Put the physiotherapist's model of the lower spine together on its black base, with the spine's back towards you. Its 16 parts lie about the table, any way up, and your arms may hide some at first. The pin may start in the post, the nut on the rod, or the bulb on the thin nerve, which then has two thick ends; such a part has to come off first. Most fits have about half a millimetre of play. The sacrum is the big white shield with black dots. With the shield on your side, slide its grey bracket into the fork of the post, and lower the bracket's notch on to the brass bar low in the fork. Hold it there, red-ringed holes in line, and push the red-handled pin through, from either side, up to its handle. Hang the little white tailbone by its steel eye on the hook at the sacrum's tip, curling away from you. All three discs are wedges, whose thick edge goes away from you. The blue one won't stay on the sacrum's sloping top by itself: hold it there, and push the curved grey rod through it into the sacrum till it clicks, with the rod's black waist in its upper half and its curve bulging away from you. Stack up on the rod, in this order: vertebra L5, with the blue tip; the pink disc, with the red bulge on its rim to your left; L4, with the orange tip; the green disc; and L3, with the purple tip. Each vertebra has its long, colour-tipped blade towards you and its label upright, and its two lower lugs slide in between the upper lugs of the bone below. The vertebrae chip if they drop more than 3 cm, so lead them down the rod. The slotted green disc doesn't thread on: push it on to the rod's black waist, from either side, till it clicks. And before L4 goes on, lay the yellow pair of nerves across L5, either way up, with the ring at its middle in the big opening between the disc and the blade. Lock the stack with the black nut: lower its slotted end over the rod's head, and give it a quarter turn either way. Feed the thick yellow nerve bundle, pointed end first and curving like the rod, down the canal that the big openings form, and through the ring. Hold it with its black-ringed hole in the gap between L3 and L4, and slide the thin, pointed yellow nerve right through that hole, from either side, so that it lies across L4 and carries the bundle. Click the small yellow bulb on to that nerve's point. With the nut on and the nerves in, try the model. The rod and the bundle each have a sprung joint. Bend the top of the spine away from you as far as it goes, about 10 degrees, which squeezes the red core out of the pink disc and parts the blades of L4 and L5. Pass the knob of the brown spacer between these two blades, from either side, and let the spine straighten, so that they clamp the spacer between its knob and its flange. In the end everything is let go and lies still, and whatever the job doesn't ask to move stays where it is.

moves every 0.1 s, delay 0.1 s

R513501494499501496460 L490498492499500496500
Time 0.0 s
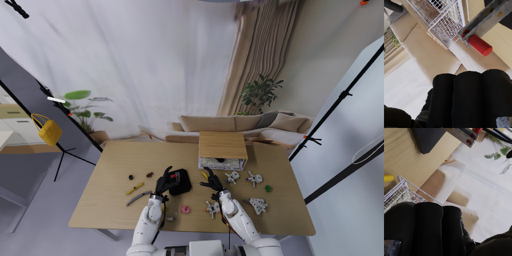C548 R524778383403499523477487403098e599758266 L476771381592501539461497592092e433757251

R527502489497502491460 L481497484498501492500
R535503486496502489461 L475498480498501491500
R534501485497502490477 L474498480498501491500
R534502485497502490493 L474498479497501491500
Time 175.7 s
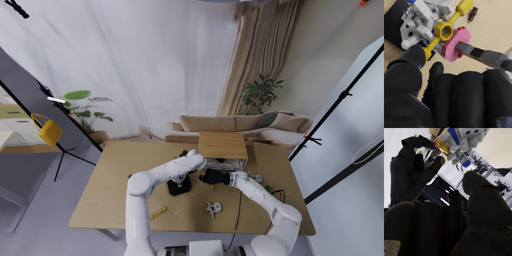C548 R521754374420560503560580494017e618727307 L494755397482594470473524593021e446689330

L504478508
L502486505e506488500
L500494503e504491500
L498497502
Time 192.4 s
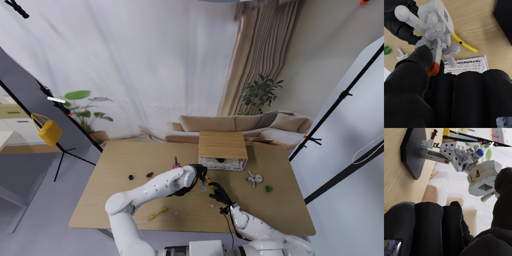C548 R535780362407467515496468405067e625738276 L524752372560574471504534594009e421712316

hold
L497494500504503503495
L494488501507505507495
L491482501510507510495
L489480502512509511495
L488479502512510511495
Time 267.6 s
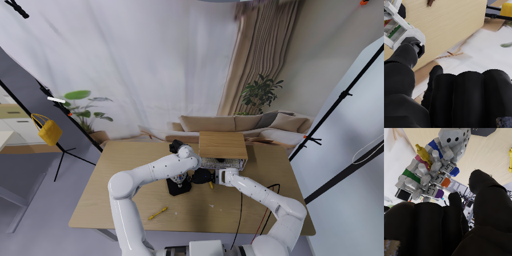C548 R505753369450587496583546470029e619718311 L479726399476597500465491593035e433675324

R478522489493507498500
R473526484491507498500
R481517487494504499500
R481517488494504498500
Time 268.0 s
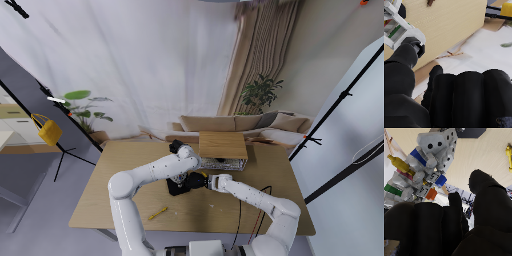C548 R497762365452587492581541457029e615723312 L479726399476597501465491593035e433675324

R478522489493508497500
R473526483491508498500
R481518486494504499500
R481517488494504499500
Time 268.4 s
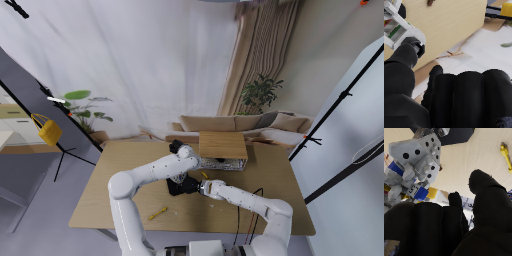C548 R489770361454588489577533446029e609729313 L479726399476597501465491593035e433675324

R478522490493507498500
R474527485491507498500
R483518489493505498500
R483518490494505498500e481516498
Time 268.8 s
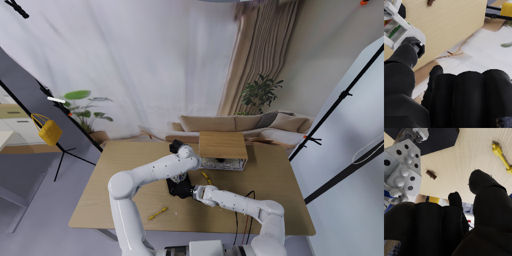C548 R482778357456588484572525436029e602735314 L479726399476597501465491593035e433675324

R478522490493508498500e476520497
R473526486491508498500
R482517490494505498500
R483518490494505498500
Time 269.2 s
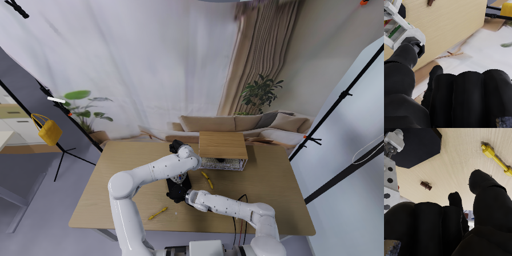C548 R474786353457588481566516427029e593741313 L479726399476597501465491593035e433675324

R482520491493507498500
R480520488493506498500
R484517491495504499500
R489512494496503499500
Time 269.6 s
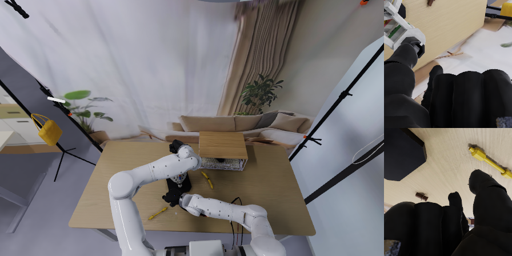C548 R467793350458588477560508420029e585744312 L479726399476597501465491593035e433675324

R492510495497503499500
R492508495497502499500
R493508495497502499500
R494506496
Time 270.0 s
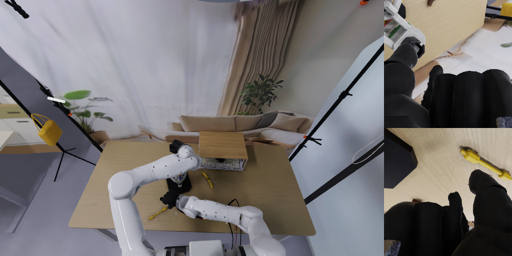C548 R465796349458588476557504418029e581746311 L479726399476597501465491593035e433675324

R494506496498502499500
R494506496
R494506496498501500500
R495505497
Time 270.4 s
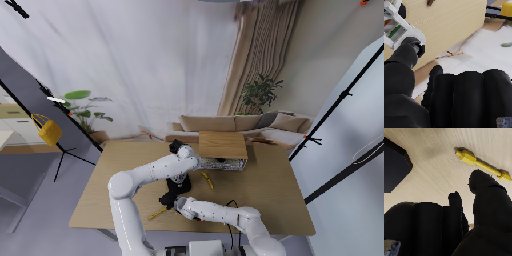C548 R463799348459587475555502416029e578747311 L479726399476597501465491593035e433675324

R497503498
hold
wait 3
R501511501500501499500
R503522503
